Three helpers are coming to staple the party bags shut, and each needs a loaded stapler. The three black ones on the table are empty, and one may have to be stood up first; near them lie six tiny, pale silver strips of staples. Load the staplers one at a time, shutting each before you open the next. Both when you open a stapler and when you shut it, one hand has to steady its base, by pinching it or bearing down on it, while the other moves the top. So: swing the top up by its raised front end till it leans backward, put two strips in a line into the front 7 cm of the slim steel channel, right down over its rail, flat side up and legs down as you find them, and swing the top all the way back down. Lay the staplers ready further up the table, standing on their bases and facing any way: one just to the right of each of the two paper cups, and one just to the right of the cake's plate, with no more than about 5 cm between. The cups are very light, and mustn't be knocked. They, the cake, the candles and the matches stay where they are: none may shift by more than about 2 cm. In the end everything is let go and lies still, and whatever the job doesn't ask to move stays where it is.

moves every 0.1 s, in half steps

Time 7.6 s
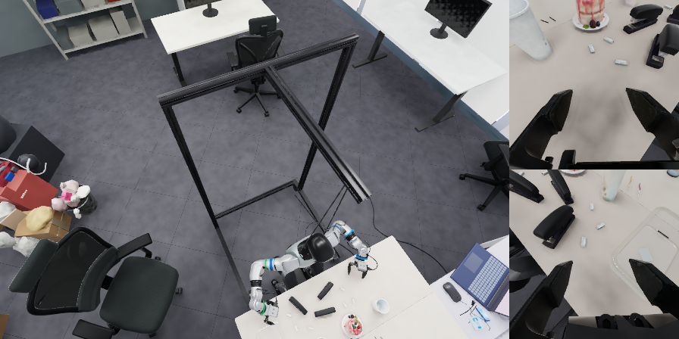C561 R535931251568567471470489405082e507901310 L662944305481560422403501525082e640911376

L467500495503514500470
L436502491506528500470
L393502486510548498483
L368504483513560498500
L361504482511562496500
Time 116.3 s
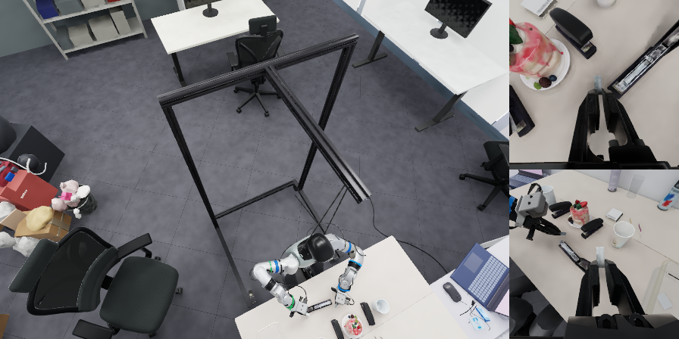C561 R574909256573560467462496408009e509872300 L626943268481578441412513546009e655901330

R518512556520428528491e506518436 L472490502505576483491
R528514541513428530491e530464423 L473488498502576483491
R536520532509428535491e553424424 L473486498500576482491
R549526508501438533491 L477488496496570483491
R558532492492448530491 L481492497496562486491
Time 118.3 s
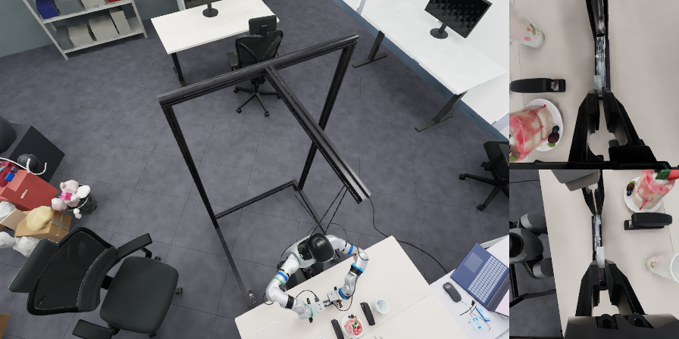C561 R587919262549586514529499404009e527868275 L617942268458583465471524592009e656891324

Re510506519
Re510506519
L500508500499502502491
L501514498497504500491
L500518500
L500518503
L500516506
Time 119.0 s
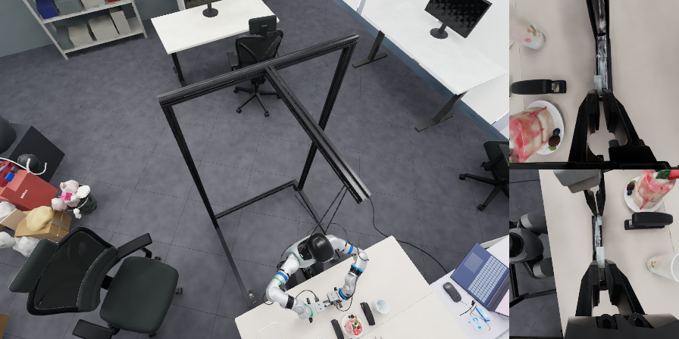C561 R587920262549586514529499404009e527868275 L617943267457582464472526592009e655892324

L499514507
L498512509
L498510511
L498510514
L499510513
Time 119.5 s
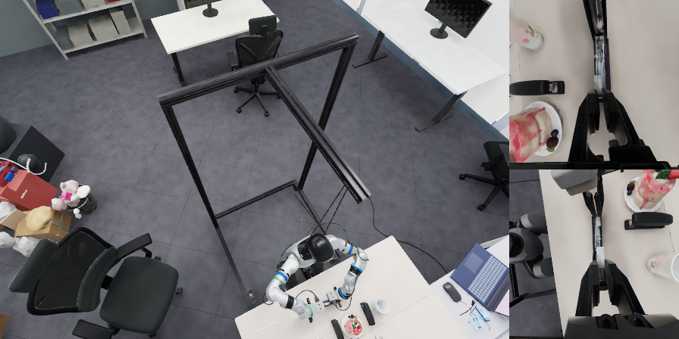C561 R587920262549586514529499404009e527868275 L616944268456582463472526592009e656892324

L501510511
L501508511
L501508508
L500508506
L500508503
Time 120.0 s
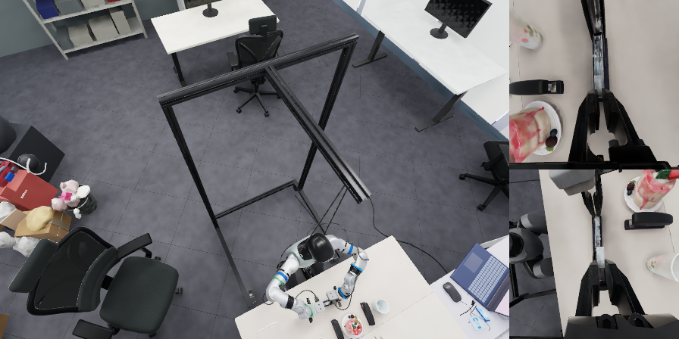C561 R587920262549586514529499404009e527868275 L616944268457582463472526592009e656892325

L500508503
L500506503
L502506504
L502506504
L502506504
L502506504
L502506504
L502506504
L502504504
L502504504
L500504503
L500504503
L500504503
hold
L500502503
L499500504
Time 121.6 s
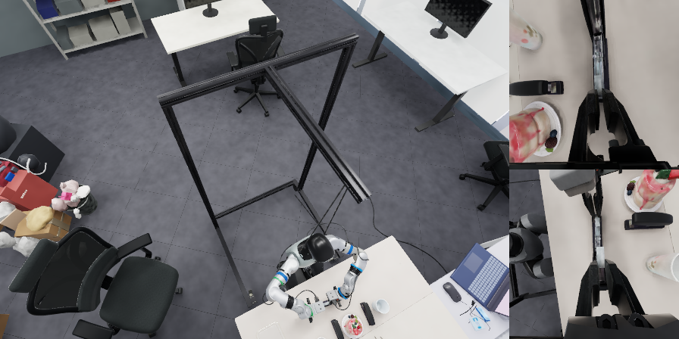C561 R587920262549586514529499404009e527868275 L616944268457582463472527592009e656892324

L499500507
L499500507
L499500504
hold
L498498499
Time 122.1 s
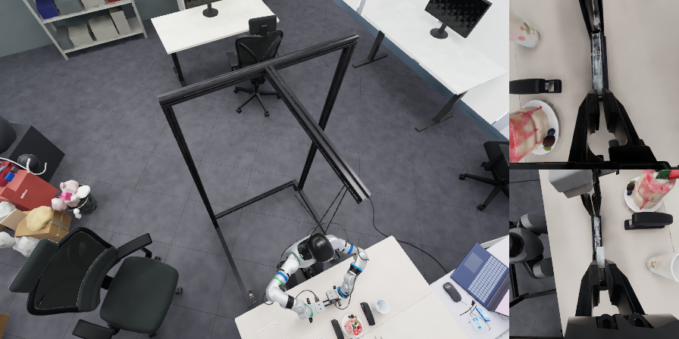C561 R587920262549586514529499404009e527868275 L617945269458583463472526592009e656892325

L500498497
hold
hold
hold
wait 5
R515518508506500508491 L498498499497500500514
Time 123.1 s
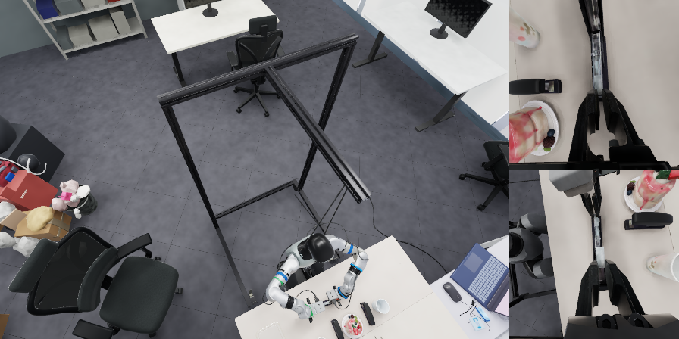C561 R587920262549586515530499405009e529868274 L617945269457583464472526592011e656892325

R532536515512500516491 L498498499497500500511
R551560524523502525491 L519482506503502508508
R557574526526504531491 L536462510507504517500
R554572523525504530491 L560472513514504539500
R546562514520506526491 L568492517521504555500
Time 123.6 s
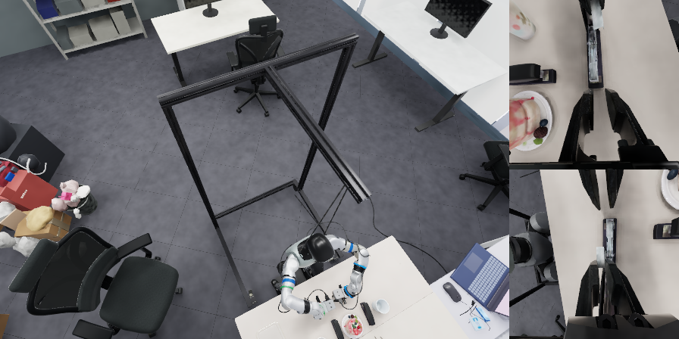C561 R600934269530590530532520407009e548873266 L624944273445580474471511595019e657892329

R528548498512506516491 L567502511518502553500
R518540489508506509491 L558496503508498542500
R503520484 L532490496500498524500
R502508489 L517488493496498510500
R498500493 L504486493495500503500
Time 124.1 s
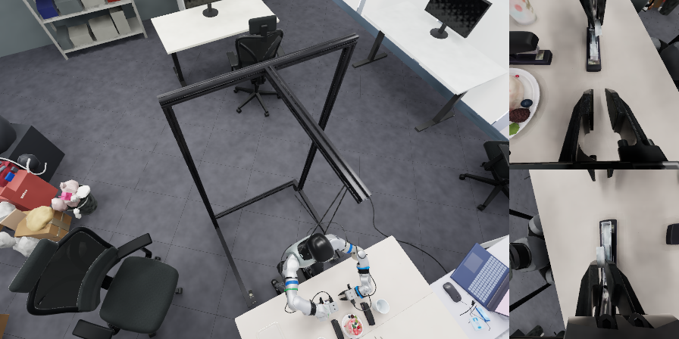C561 R604940268526590534528527408009e556878265 L633947275430568479469497595019e656898328

R498500496 L499488492
L498488490
L499488492
L498488493
L500492494
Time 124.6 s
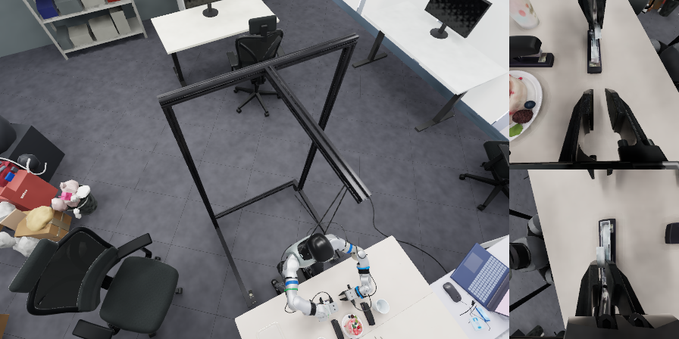C561 R604940268526590534528527408009e556878265 L632945275429567479469498595019e656897328

L501494496
hold
hold
hold
hold
R500508494498498499491
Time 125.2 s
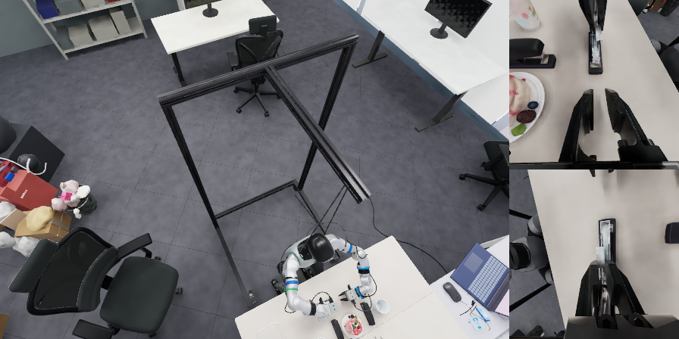C561 R603940268526591534528526408009e556878265 L632945274429567478469498595019e656897328

R501514493
R501512493500498497491
R503510497
R501508498
R503508497
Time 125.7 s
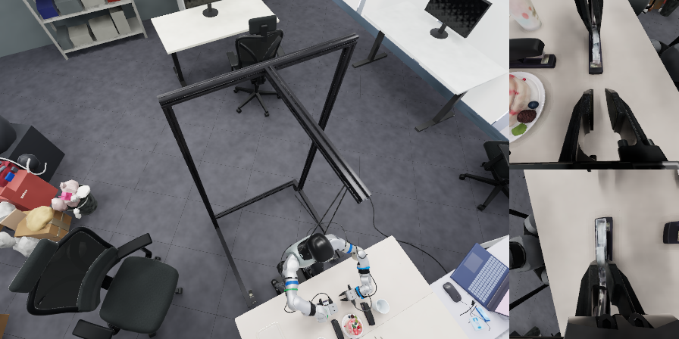C561 R604942266527590534530526408009e556879265 L633945274429567478469499595019e656897328

R503506497
R501506496
R501504496
R501504496
R502504494
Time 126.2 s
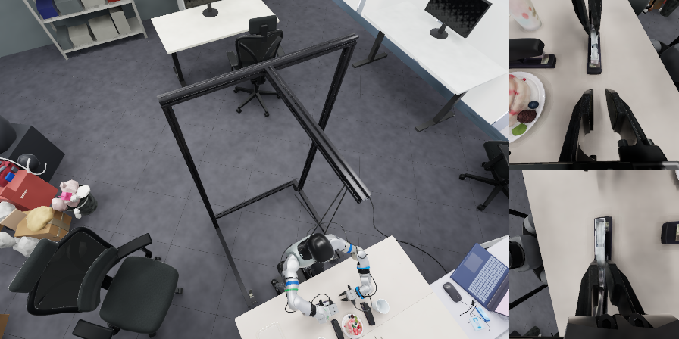C561 R604942265526590534530526408009e557879265 L633945274429567478469499595019e656897328

R503502497
hold
R503502503
R503502505
R503502505
R503502505
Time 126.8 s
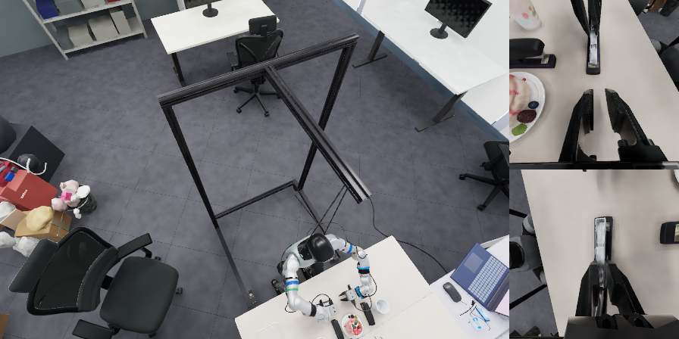C561 R604942265526590534530526408009e557879265 L633945274429567478469499595019e656897328

R503500503
R503500503
R502500504
hold
hold
hold
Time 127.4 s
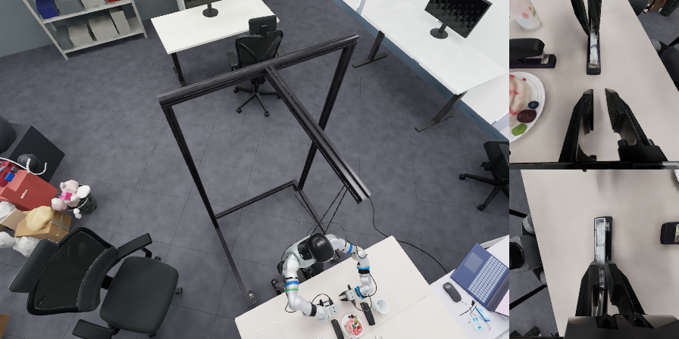C561 R604942265526590534529526408009e557879265 L633945274429567478469499595019e656897328

R502500501500500500514 L490506496500500500528
R502500501500500500511 L481510491500500500528
R492478488499496502507 L467516487502502501516
R483454474499492502500 L459522483
R475448425492476503500 L461526484
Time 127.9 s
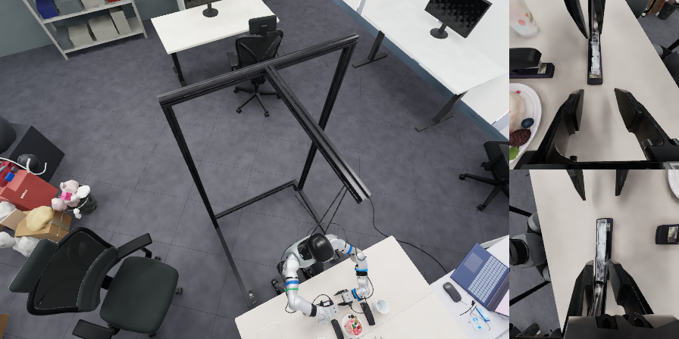C561 R603937263525590536534527410020e556878265 L626947271427565478470498595047e654899325

R470454386486462504500 L465528485
R433472380487472481500 L470528489
R391480394493490459500 L475528492501502496500
R368492435503508439500 L480526496
R382494468507510429500 L483526498
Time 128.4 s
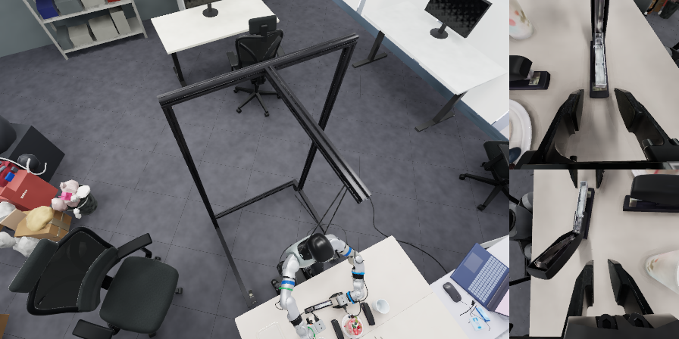C561 R583935244543583536545515412020e544882266 L620950268427565478470499595047e651902322

R410488503510518421500 L484524500
R435480520507522419500 L487524502
R471474549505526425500 L493520505
R502472568505526430500 L496514507
R530484560504518453500 L496512507
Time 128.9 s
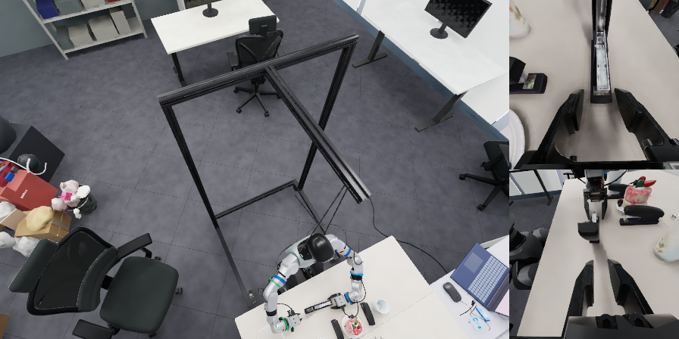C561 R570934253584546529532503405020e524889275 L618952267428566478470499595047e650903321

R542500543502510470500 L496510507
R525504517501506487500 L498510509
R504510511 L498510509
R493508505 L498508506
R492508503 L499506504
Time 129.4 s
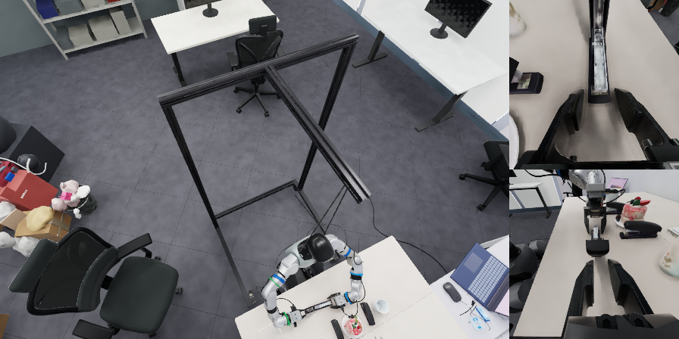C561 R576933256589537527529500404020e523890276 L618954268428566479470498596047e650903321

R492506503
R492506503
R493506502
R494504500
hold
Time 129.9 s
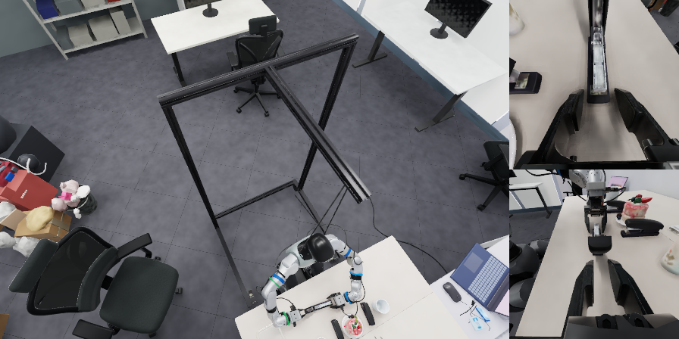C561 R575934257589537527528501404020e522890276 L617954268428566479471498596047e650903321

hold
hold
R500500500499500502489 L500500500500502500471
R500500500499500502489 L501500498501502498471
R512482505497500503495 L501500498501502498483
R525462511499500504500 L501500498500500500488
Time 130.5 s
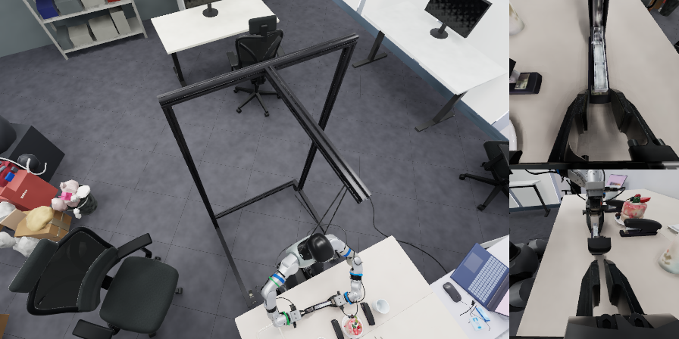C561 R575932257589539525527500404008e522888276 L617954268428566479471498596031e649903321

R539454516499500507500 L501500498500500500488
R548460521501498508500 L501500498500500500488
R554466523499498507500
R557472523499498507500
R560478523499498507500
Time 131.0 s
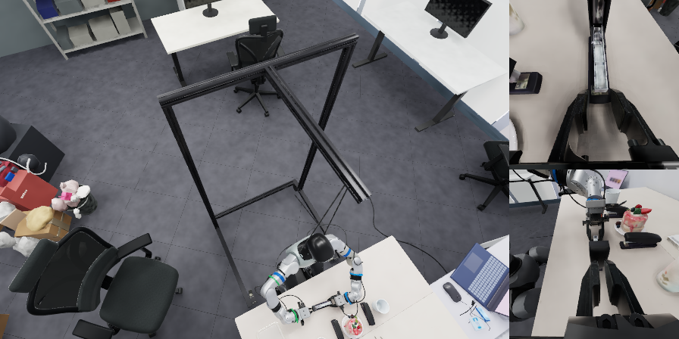C561 R585924260586545524527500404008e521880277 L618954268428566480471498596031e649903321

R564484521499498507500
R564492521498498509500
R565498523495498509500
R564508521495498509500
R562514520495498509500
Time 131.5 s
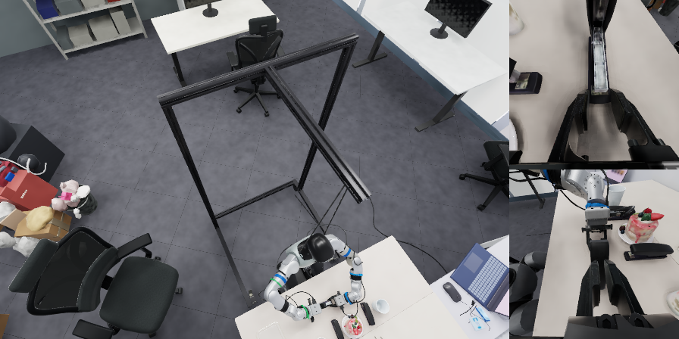C561 R599924264583551524527501404008e526880273 L618954268428566480471498596031e649903320

R559522517496498510500
R555526516494500510500
R535518509495500506500
R527520505495500506500
R527520505496498505500
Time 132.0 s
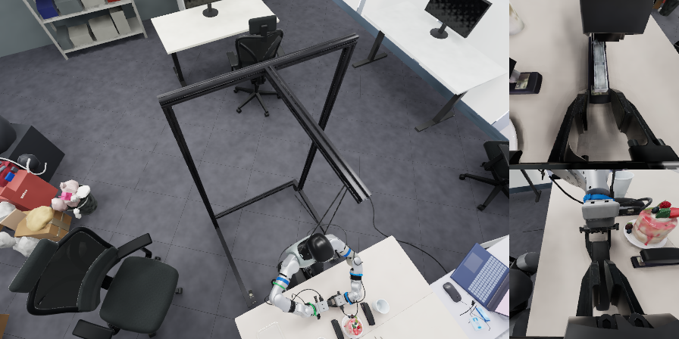C561 R608930268579556523527502404008e533883269 L618954268428566480471498596031e649903320

R529524507495498506500
R521512500495498503500
R517508499
R516508500
R516510500494498500500
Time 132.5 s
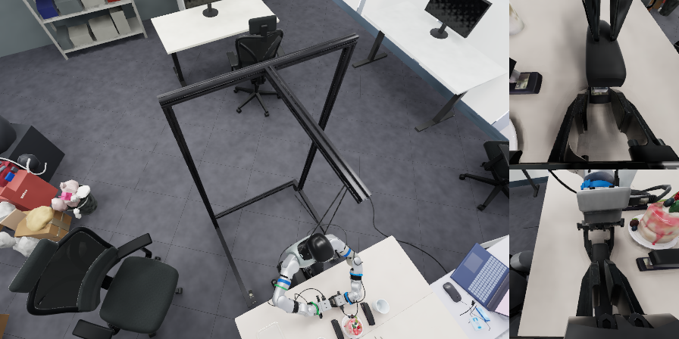C561 R611935268577559523527502404008e537886268 L618954268428566480471498596031e649903320

R514510502
R513510503
R513508503497498500500
R513510503
R511504502
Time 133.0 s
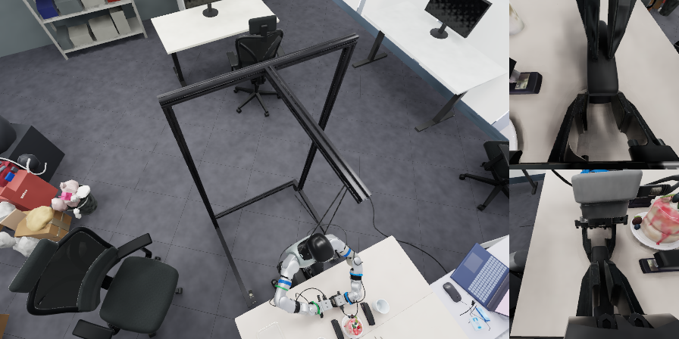C561 R612938268577560522527501404008e539888267 L618954268428566480471498596031e649903320

R507502501
R503502503
R505500504
R505500504
hold
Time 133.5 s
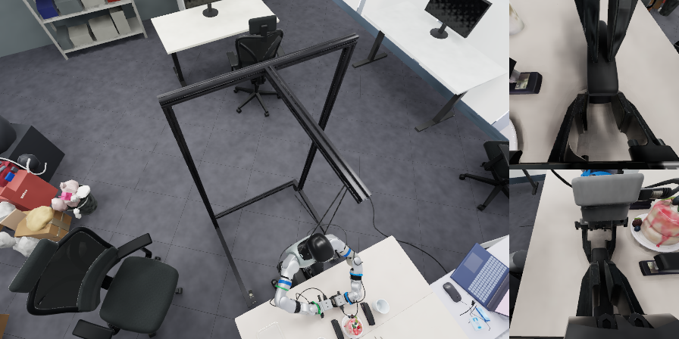C561 R613938268577560522528500404008e539888267 L618954268428566480471498596031e649903320

hold
hold
hold
R474488493499500502539
R451472486500500500539
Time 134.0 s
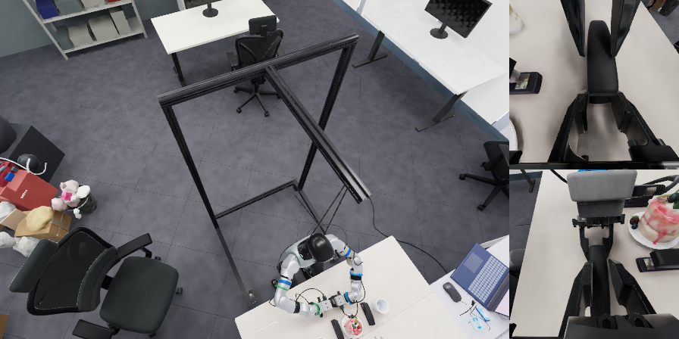C561 R610937267576562520526500403032e538887267 L618954268428566480471498596031e649903320

R431484485501498498524
R430496486502496491505
R447532491502496491500
R467554489499498492500
R490562494498498493500
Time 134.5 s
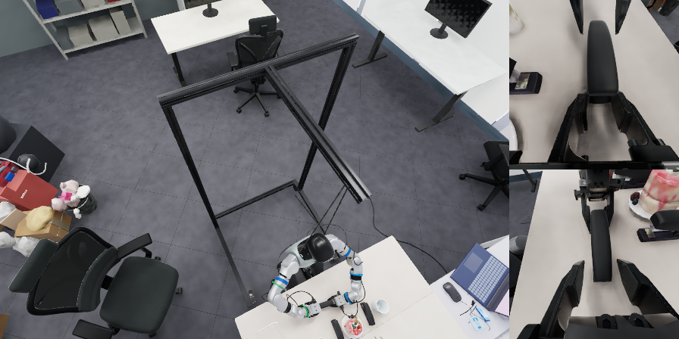C561 R597945264576561522526502404046e530888271 L618954268428566480471498596031e649903320

R498558493497498495500
R501530493495500496500
R499508492
R500494494
R500494497
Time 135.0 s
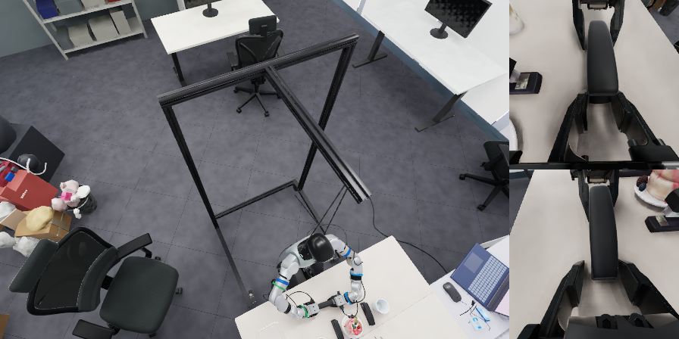C561 R597951264577560522527501404046e532893271 L618954268428566480471498596031e649903320

R500494497
R500494497
R501494498
hold
hold
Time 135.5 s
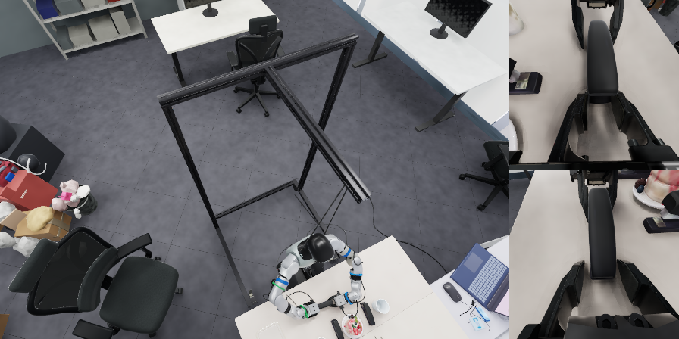C561 R597950264577560522527500404046e532893271 L618954268428566480471498596031e649903320

hold
R500500500501500498471 L500500500500500500520
R500500500501500498471 L500500500500500500520
R500500500500500500484 L500500500500500500513
R502500501500500500488
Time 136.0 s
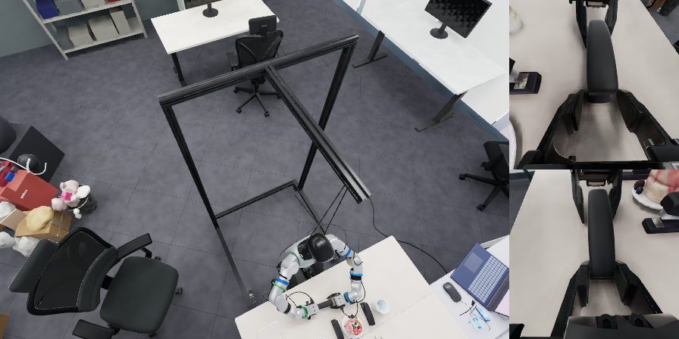C561 R597950263577559522527499404030e532893271 L618954268428567480471498596049e649903320

R502500501500500500488
R500500503502500501488
hold
hold
hold
L509494502
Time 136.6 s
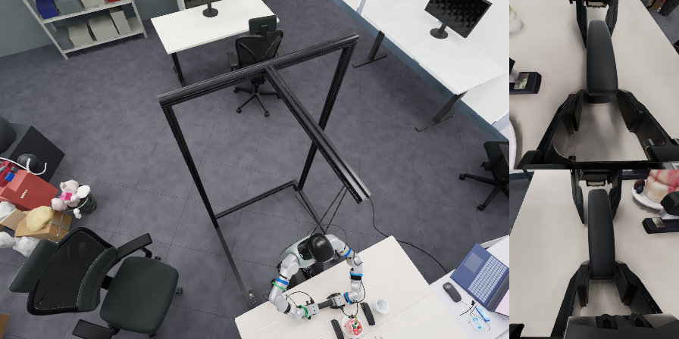C561 R597950264577560521527500404030e532892271 L618954268428567480471498596049e649903321

L517488505
R500480500495498512490 L523482507
R498460499493500523490 L523476507
R496442505491500532490 L526470504
R495436512491502535490 L529468504
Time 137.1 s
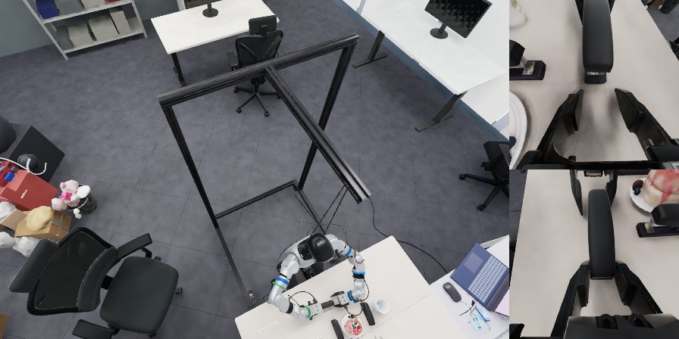C561 R597942263568571518527499404030e530884271 L624952270429568481471497596049e652901323

R460450539496510526490 L533470505
R425466564500522516490 L537474506
R408476566502538504490 L534476503
R412480558503548497490 L530478502
R422486525502558494490 L526480501
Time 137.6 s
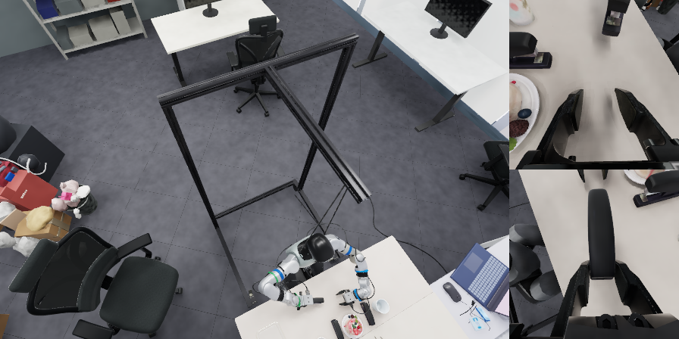C561 R578936271561579498499499400030e517872283 L631949273429568481471497596049e653900324

R438486501502562491490 L521482500
R449490479502566491490 L513486498
R447496467501570493490 L507488495
R450498457500572494490 L502488494
R450500451500574494490 L502490494
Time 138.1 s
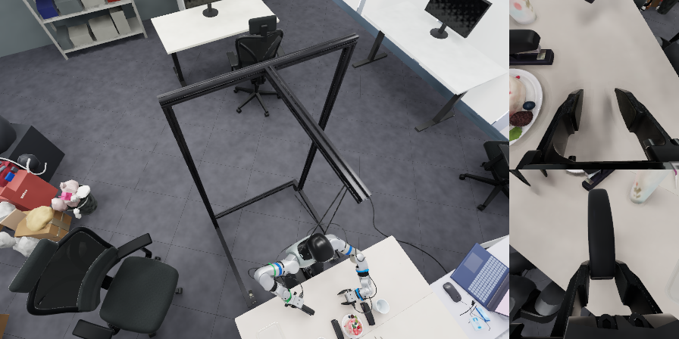C561 R565934265555577466450498414030e513867294 L633948273429568481471497596049e653899324

R455502439501574496490 L501490496
R457506431501576496490 L501490496
R482512405500568497490 L498492496
R504514386498560499490 L500494497
R523516379496544499490
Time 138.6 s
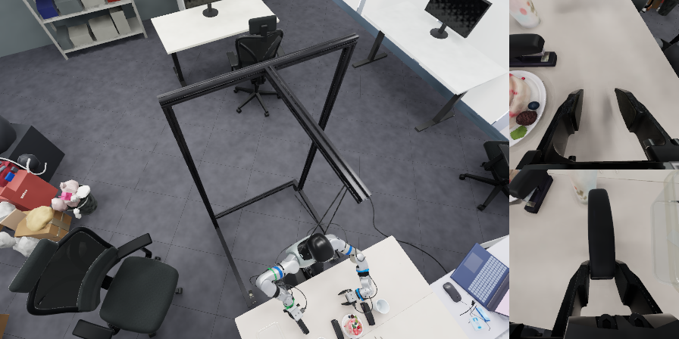C561 R564937248536577447416501445030e516871286 L633947272428567479471498596049e653899324

R526514379493536499490
R525516392486524495490
R525512402480514493490
R528504405474508490490
R526506406474506490490
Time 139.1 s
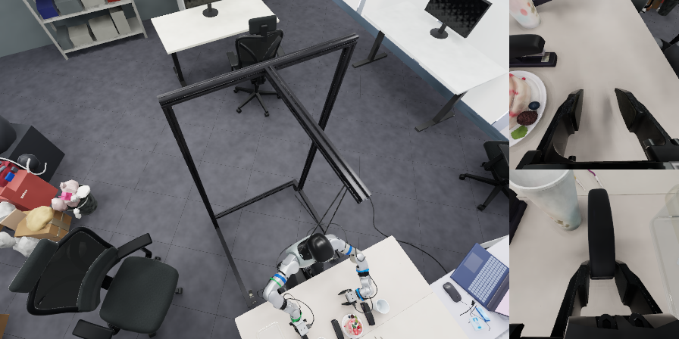C561 R572944229531572438411500455030e525882274 L633947272428567479471498596049e654899324

R524516412474504490490
R520522416472504489490
R510524437475504492490e522562496
R500522455480504496490e513556503
R495510472487502499490
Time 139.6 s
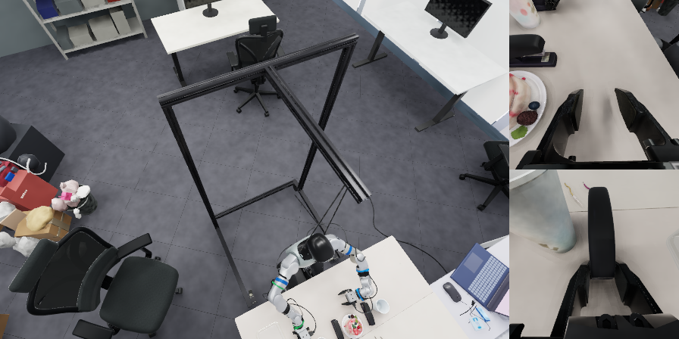C561 R577950218535561429410501456031e531893271 L633947272428567479471498596049e654899324

R495504485493502502490
R493504496
R491504498
R493504499
R493504499
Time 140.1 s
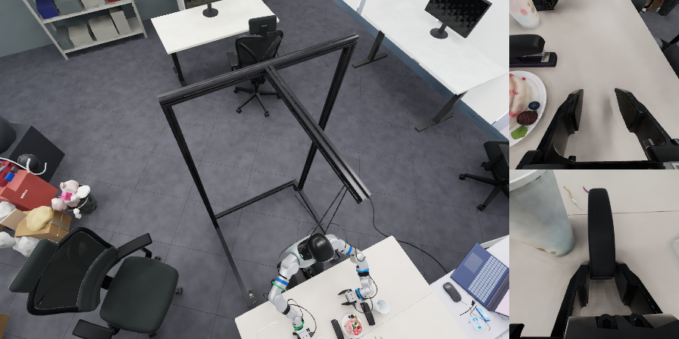C561 R577950217536559428410501456030e531894271 L633947272428567479471498596049e654899324

R493504499
R493504499
R496504499
R497504500
R496504502
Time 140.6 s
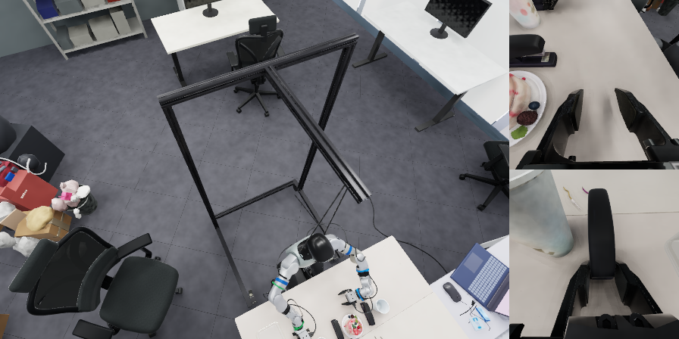C561 R576950216535559427410500457030e531895271 L633947272428567479471498596049e654899324

R497504503
R499504502
R499504502
R499504502
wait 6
R499502502502500501530
R499502502502500501530
R504498501501498498520
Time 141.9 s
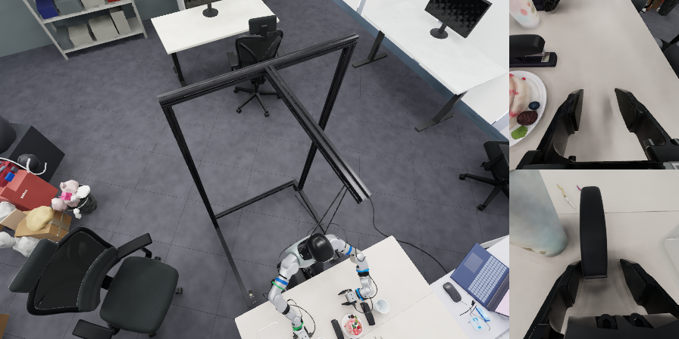C561 R574951216532560426409498459057e531895271 L633947272428567479471498596049e654899324

R509498502
R509498502
R506498502
R504498501
R498482511
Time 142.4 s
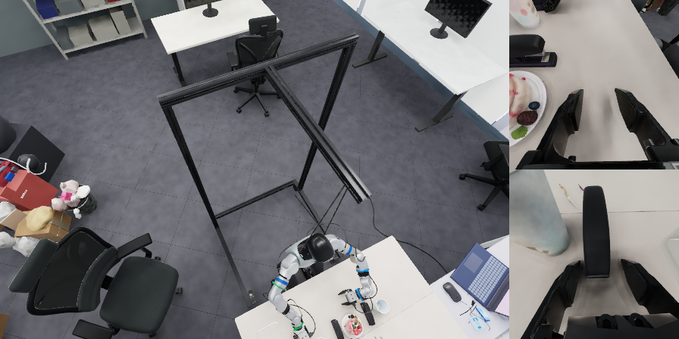C561 R575951217534560428410499457059e531894272 L633947272428567479471498596049e654899324

R492466522
R484458536
R480456541494502498500
R482446548494502495500
R482432548494500495500
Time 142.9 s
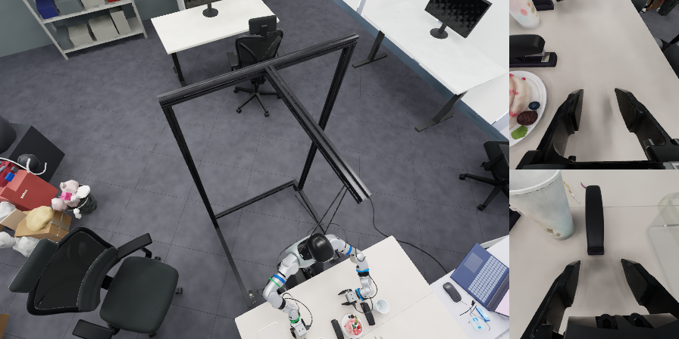C561 R570944227533562429410498457059e523887275 L633947272428567479471498596049e654899324

R487432536494500495500
R496440529494500495500
R502462513494500495500
R503474500494502495500
R504482490494502495500
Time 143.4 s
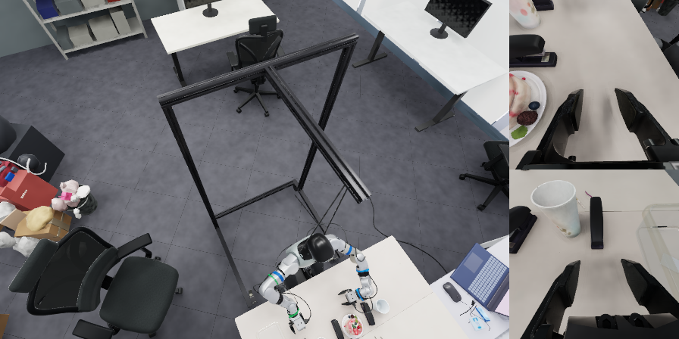C561 R568937233534562429410499456059e519881279 L633947272428567479471498596049e654899324

R499484489495504496500
R499484489494504498500
R498484487494504498500
R501486490494502498500
R502490494
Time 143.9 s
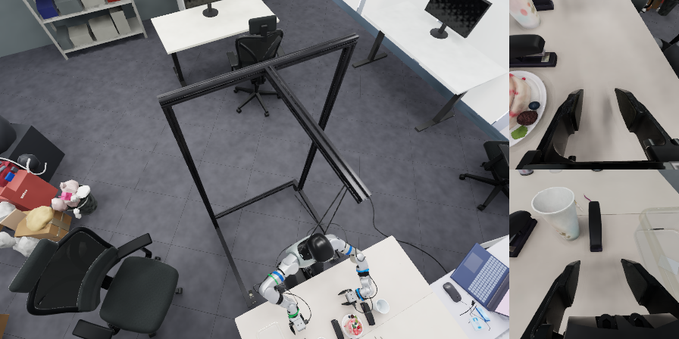C561 R568936232534561428410499457059e519880279 L633947272428567479471498596049e654899324

R501494496
hold
hold
hold
hold
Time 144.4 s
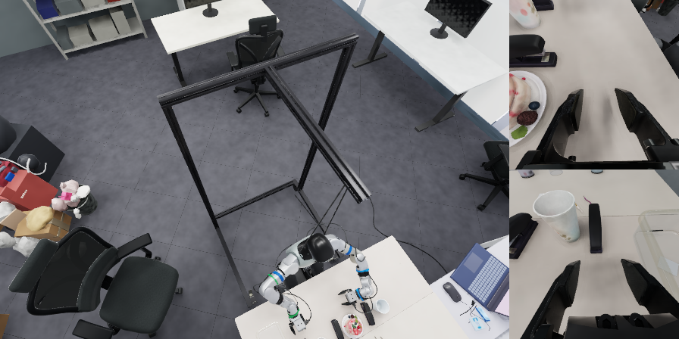C561 R568935231534560427410499457059e519880279 L633947272428567479471498596049e654899324

hold
hold
hold
hold
hold
